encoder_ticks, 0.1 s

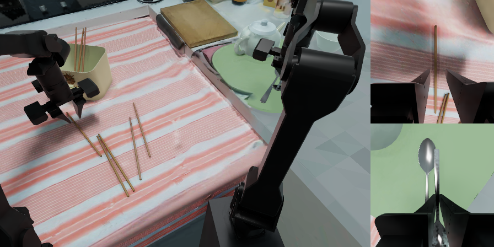R joints -30 105 88 -57 4 12, 346 -442 128, 21 -19 -96, -67 -74 0, 5. L joints -7 117 85 -60 0 -38, 368 184 38, -3 0 -100, 52 -85 -1, 25. Camera -128 -66 565, 62 -11 -78, -18 -98 0
1707,3238,3048,1399,2091,2180,5,1967,3379,3014,1369,2050,1611,25

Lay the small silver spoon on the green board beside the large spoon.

1649,3312,3136,1388,2079,2137,0,1968,3376,3012,1369,2049,1613,25
